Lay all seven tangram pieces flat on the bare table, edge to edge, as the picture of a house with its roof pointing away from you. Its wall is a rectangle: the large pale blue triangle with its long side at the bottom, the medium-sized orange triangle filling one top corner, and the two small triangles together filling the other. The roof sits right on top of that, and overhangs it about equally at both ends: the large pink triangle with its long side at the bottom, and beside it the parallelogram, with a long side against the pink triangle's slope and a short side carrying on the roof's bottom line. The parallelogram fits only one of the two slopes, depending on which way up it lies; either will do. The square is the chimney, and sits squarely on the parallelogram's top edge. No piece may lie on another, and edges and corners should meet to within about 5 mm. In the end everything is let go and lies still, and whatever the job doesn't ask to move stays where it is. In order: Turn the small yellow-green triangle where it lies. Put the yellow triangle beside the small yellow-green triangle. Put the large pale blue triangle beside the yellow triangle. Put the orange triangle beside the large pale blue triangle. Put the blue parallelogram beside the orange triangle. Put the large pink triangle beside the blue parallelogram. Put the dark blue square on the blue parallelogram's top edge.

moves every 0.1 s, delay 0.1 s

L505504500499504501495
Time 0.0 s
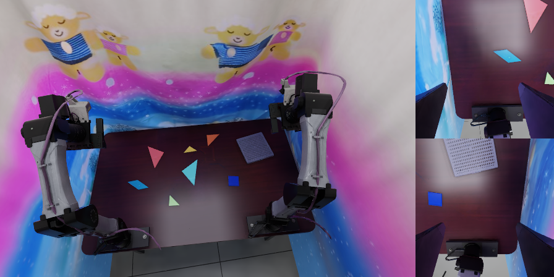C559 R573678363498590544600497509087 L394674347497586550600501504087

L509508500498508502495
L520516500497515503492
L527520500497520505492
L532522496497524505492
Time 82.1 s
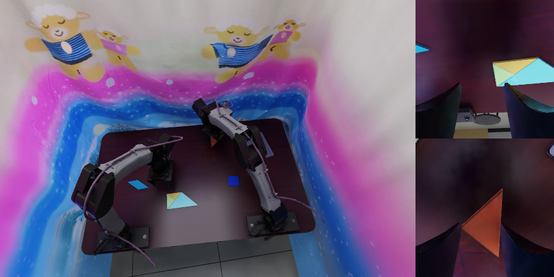C559 R511742398528592528576497435048 L444737333500600499600500496051

R506494501 L468499513502483500500
R506495501 L465500511502482500500
R506494501 L470500510502484500500
R506494501 L468499508502484500500
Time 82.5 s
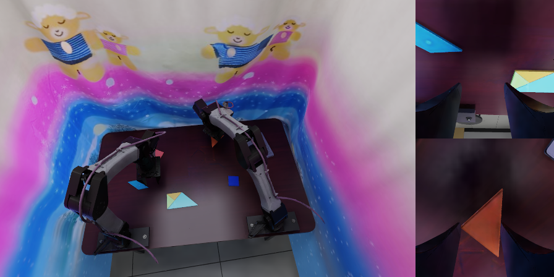C559 R512742397528592528576497435048 L433737335500600499599500515051

R506494500 L465500507502482500500
R506494501 L469500506502484500500
R506494501 L468500503503483500500
R506494501 L466500501503481500500
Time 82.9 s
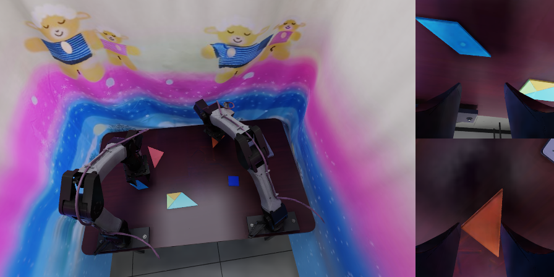C559 R513742396528592529576497435048 L423737335500600499594500533051

R505494501 L472499502502485500500
R504498501 L480503504502484501500
R503501501500499500500 L485507504501481501500
R502509500 L489515506501476500500
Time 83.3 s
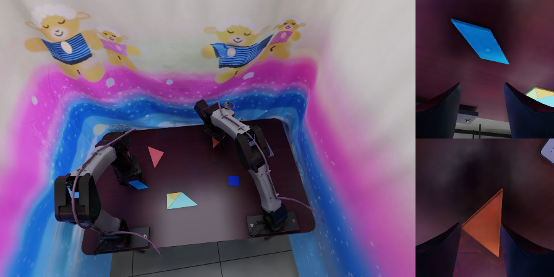C559 R513742396528592529576497435048 L415737334501600500587500549051

R500513500 L493518508501476500500
R500513499 L497516507500480500500
R500512498 L499516506499481500500
R499513499 L499516506499482500500
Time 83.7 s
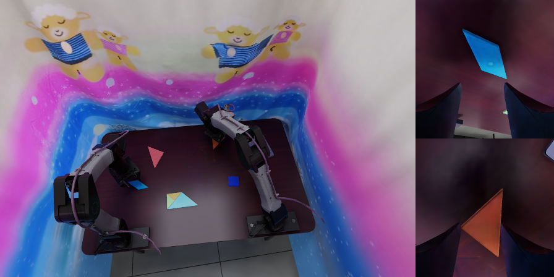C559 R513746396527592530576498435048 L414741336500600502576498565051

R500514498 L498516505498483500500
R500513499 L498514504498485500500
R500514498 L498514505498486500500
R500515498 L498514505498487500500
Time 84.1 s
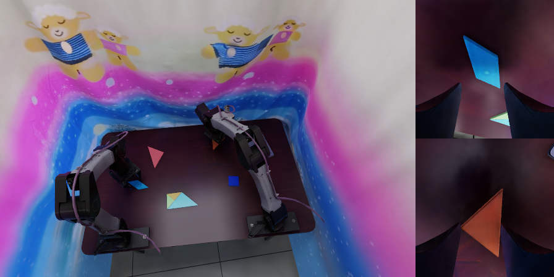C559 R513747396527591530576499435048 L414744337500600502566498575051

R500515498 L497513504498488500500
R500515497 L497511503498492500500
R499515497 L497510503499494500500
R500515497497500499500 L497509503499496500500
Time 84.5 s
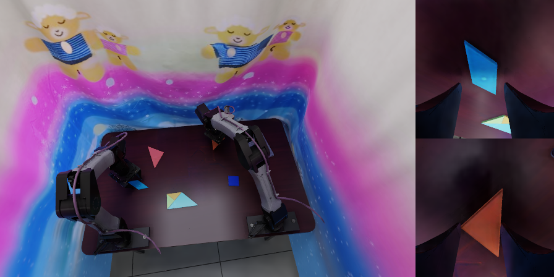C559 R513748397526591531576500435048 L414746338500600502559499581051

R500514497497500498500 L497508501499497500500
R499514497497500498500 L497507502
R500514497497500499500 L497506502
R500513497497500499500 L497506502
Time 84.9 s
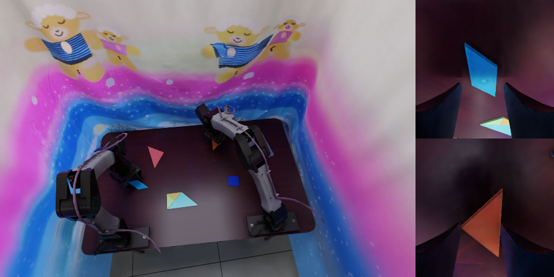C559 R513749397526591531576500435048 L414747338500600502558498582051

R500514497497500498500 L497506502
R500513497497500498500 L497506502
R500513497497500498500 L498506502
R499513497497500499500 L497505502
R499513497497500499500 L498504501
R500513497497500498500 L498504501
R500513497497500498500 L498504501
R500513497497500498500 L499504501
R500513497497500498500 L499504501
R500513497497500499500 L499504501
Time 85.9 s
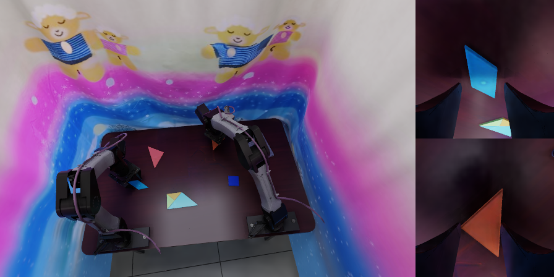C559 R513749397526591531576500435048 L414747338500600502557498582051

R499512497 L498504501
R499508498 L498504501
R499506498 L499503501
R499506499 L499502501
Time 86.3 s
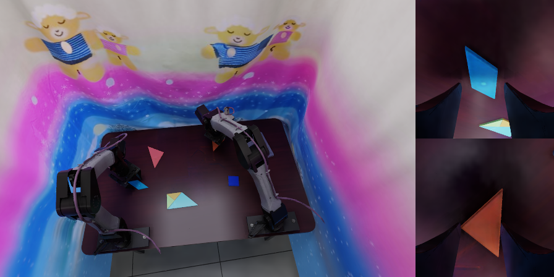C559 R513751396527592530576498435048 L414748338500600501557499582051

R499506498 L499502501
R499505498 L499502501
R499505498 L499502501
R499506498 L499502501
R499506498 L499502501
R499506499 L499501501
R499505498
R499505498
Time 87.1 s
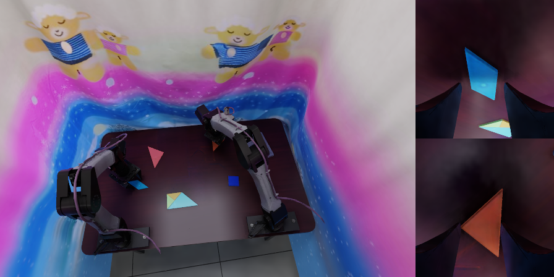C559 R513751396527592530576498435048 L414748338500600501556499583051

R499509498498500499500
R500512497497500499500
R500514497497500498500
R499510497
R499507498
R499506498
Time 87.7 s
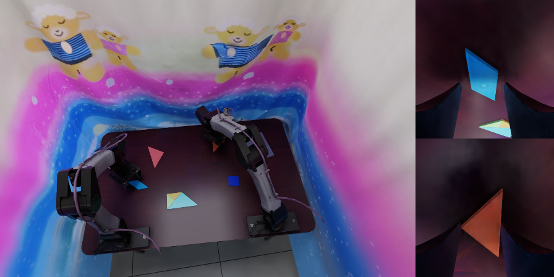C559 R513752396528592528576497435048 L414748338500600501556499583051

R499506498
R498502499500499500500
R498498500
R498498500
R498498500
R498498500
R497498500
R498498500
R498498500
R498498500
R497498500
R497498500
R497498501
R497498501
R497498501
R497498501
R497498502501500501514
R497498502501500501507
R498498501
R498498501
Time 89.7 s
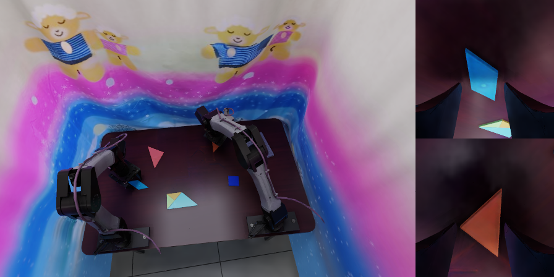C559 R514752396528592528576496435057 L414748338500600501556499583051

R498498501
R498498501
R498498501
R494478506505499504500
R491457512510499507500
R492454510508496505500
R493454507506492504500
